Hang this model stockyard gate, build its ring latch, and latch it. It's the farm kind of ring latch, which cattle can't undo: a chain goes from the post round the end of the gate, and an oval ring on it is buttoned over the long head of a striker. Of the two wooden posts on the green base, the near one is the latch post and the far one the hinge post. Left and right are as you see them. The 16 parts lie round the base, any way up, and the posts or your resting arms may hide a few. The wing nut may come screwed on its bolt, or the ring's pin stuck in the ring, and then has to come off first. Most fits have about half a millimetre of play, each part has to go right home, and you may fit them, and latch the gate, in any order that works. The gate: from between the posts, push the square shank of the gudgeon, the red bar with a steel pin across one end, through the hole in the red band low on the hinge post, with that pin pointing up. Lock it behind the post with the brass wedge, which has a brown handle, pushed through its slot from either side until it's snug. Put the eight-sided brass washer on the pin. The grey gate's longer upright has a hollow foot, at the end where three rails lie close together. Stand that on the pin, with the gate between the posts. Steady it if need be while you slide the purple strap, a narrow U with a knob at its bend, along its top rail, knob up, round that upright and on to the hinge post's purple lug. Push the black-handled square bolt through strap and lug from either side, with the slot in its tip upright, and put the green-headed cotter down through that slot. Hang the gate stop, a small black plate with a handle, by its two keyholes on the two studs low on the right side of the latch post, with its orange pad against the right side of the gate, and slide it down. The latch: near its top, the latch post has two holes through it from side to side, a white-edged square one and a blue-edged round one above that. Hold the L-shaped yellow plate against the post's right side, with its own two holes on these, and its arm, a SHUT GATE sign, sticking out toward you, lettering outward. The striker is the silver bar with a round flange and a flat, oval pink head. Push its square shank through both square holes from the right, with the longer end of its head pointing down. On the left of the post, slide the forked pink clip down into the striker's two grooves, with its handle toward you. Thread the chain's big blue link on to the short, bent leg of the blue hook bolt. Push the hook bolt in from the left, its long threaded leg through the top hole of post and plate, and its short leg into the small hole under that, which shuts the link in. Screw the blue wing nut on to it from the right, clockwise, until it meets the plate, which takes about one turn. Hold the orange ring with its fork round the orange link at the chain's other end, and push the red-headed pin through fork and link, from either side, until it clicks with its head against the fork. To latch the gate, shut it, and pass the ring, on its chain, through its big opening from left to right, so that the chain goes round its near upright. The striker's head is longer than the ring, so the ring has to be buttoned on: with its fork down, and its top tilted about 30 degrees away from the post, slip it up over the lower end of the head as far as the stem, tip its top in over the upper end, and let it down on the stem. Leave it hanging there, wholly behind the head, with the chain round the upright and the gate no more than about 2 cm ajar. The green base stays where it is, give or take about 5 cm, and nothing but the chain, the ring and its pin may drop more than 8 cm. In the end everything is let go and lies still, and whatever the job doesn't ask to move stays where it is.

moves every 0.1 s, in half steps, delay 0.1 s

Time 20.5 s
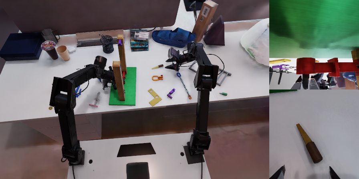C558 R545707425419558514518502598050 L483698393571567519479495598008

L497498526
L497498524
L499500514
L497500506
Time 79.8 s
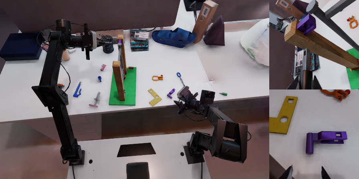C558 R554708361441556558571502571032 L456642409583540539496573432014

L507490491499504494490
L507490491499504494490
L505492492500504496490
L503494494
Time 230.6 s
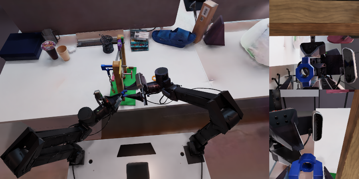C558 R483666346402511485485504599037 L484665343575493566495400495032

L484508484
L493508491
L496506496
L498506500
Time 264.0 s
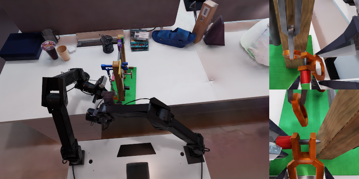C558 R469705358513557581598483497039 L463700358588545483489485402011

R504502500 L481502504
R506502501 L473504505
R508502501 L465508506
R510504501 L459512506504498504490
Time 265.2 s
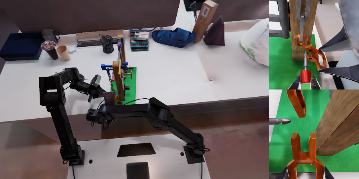C558 R470706357514559580598482497039 L458699360590541487492487401011

R500494502 L491516493499504510490
R500496502 L494510497499502506490
L496506500
hold
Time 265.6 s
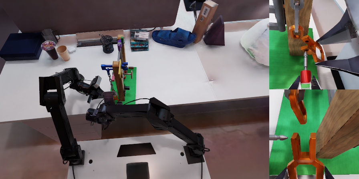C558 R470705358514558581598482496039 L456700359588544485490486401011

hold
hold
hold
R498492502500498502490 L498494504
R495486506498498504490 L495488510500500496490
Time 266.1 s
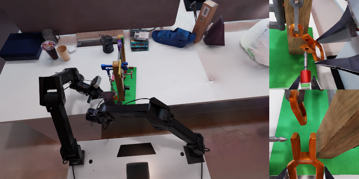C558 R470705358513558581598482496039 L456701359588545485490486401011

R495484510 L495482510499500494490
R495488510 L495480508497500492490
R497490508 L497478508499500492490
R497490508 L497478510499500492490
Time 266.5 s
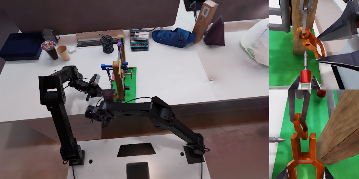C558 R469701360512557581599484497039 L455698362589543484489486402011

R497492508 L499484506499500494490
R497492508 L502490502
L504494500
L504494500
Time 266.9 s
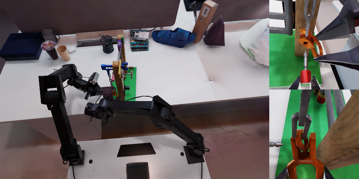C558 R468699362512557581599484497039 L454697362589542484489485402011

R500504498 L502494500
R500504498 L502494500
R500504498 L502496500
hold
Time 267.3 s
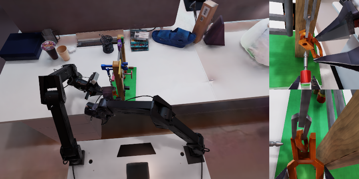C558 R468699362512558580599484497039 L454696362590541484489485402011

hold
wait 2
L504498500
L508498499
L508496501
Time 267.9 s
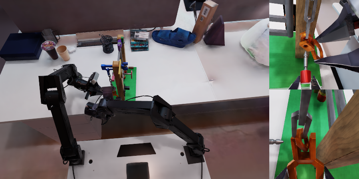C558 R468700362512559580599484497039 L455696362590540484489485402011

L510496499
L510494501
L512496501
L512496501
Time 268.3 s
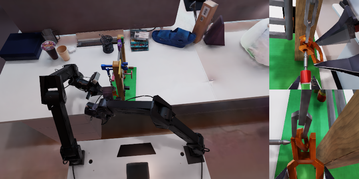C558 R468700362512559580599484497039 L456696362590540484489485402011

L512496501
L508496501
L504496500
hold
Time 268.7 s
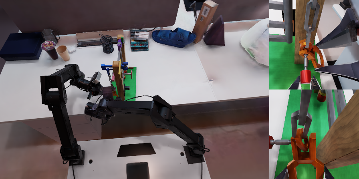C558 R468700362512559580599484497039 L458696362590540484489485402011

hold
L508496501
L514494500
L518494500
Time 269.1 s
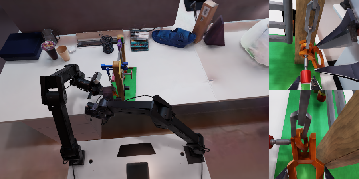C558 R468700362512559580599483497039 L458696362590541484489485402011

L520494498
L520494498
L520492500
L518490500498500496490
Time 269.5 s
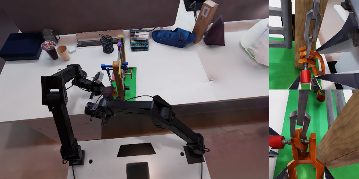C558 R469700362512559580599483497039 L461695362590541484489485402011

L516488500499500494490
L512490499
L510490499
L508492499
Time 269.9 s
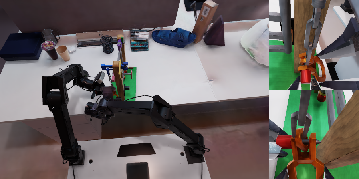C558 R468699362512559580599484497039 L463695362590540484489485402011

L508492499
L508492501
L508492499
L506492499
L506494499
L506494499
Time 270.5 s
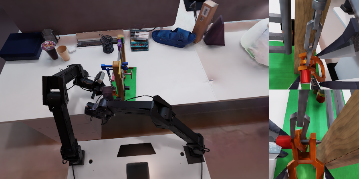C558 R469699362512558580599483497039 L463694362590540484489485402011

L504494500
L504494500
L504494500
L504494500
L504494500
L504494500
L504496500
L504496500
L504496500
L504496500
L504496500
R498502498500498502515 L504496500
R498502498500498502515 L504496500
R498500498500500500512 L504496500
R508496499
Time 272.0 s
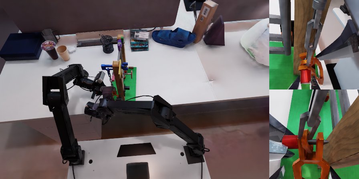C558 R467700361510559580599486498051 L464694362590539483489484402011

R510496501503502494500 L500496502
R502496502 L491498505
R500496502 L473488507
L457478507
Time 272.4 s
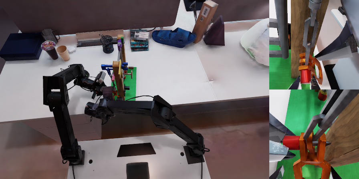C558 R468699361511559580599484498052 L464693361591538482488484402011

R499492488 L454486513508484505490
R501482474 L458506516511474511490
R500468458 L462510534517462512490
R501462450 L464510551519456510490
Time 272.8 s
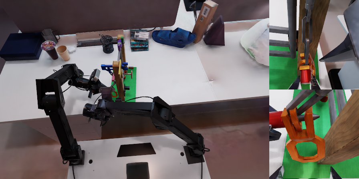C558 R466697358510559580599486498052 L460687363593536495499488401011

R516480463497502492500 L465500567520454504490
R528498479495504489500 L466490575518456500490
R566520487484510482500 L469476579519460494490
R595534480474516477500 L471466579519462490490
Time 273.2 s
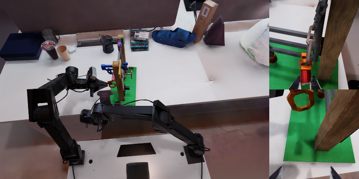C558 R468694351512560579598483497052 L459684371593531520522497403011

R626532473466526476500 L474450576520468486490
R642524467466532478500 L474438574520470484490
R653512464469540485500 L479430562522476482490
R653504464473544491500 L482424556522478480490
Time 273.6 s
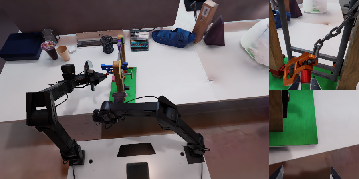C558 R492701346533571562594469486052 L459675380593516533533500406011

R638502472483548508500 L487420543520484478490
R625504481494550519500 L492422535519486474490
R587508499506548539500 L493432525517488476490
R555514514515546552500 L494440519516488478490
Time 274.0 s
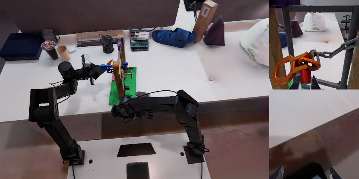C558 R517703342543579544588474461052 L462662382595499530530504405011

R519512532523542563500 L512456521508486483490
R498510542529538567500 L531470527503484486490
R476500554531534570500 L543478533500484486490
R465492561533534570500 L542478537499482488490
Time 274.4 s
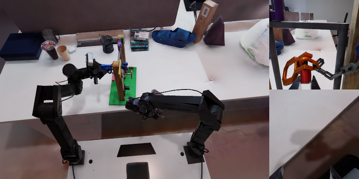C558 R521704348521585549577516439052 L471658379597494523523501403011

R457478568535532572500 L540480538499480488490
R456466572535530572500 L538484542497480488490
R454450576534528574500 L523482545499478490490
R456442576534526574500 L509484543501476490490
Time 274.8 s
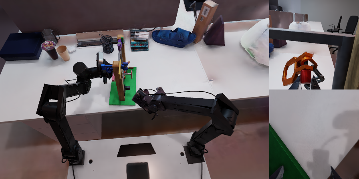C558 R513700362495576565546560434052 L483658378598492518518496402011

R456432574534522576500 L494486542503476492490
R458424572536518578500 L486486539505476492490
R463412566536512580500 L480486538507476493490
R465404563535510582500 L480484538507476493490
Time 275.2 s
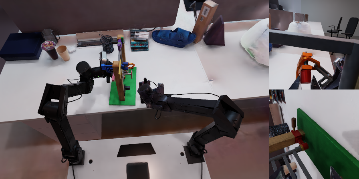C558 R506687376475552582501585447052 L486658379598492519518494402011

R470400555535502582500 L480484538507476493490
R473402549537496582500 L480486538507476493490
R474408533538484578500 L480488536507478495490
R476410522540476579500 L485490529505482494490
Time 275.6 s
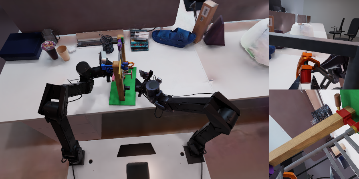C558 R501670386460515590456583466052 L485657381597491522522495402011

R477428504537468566500 L490492521502488496490
R479446488536462554500 L495494512500494498490
R482466478528466537500 L497498506
R486478476522474524500
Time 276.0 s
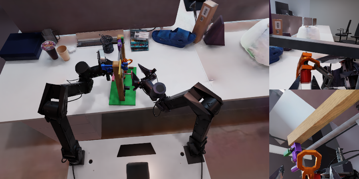C558 R496660388444477580431566471052 L484656384596489527527497404011

R494484483513484511500
R499490492508492505500
R500494496
R498498496
